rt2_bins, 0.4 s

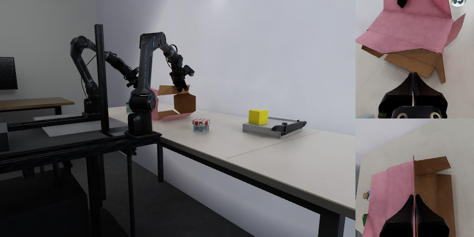R 411 -4 175, 47 49 -73, 5 -84 -54, 3. L 271 185 170, 47 -53 -71, -86 -45 -23, 0. Camera -471 -1174 271, 58 79 -18, 80 -60 -1

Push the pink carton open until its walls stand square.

0 134 134 129 94 124 159 255 127 128 128 128 128 127 255
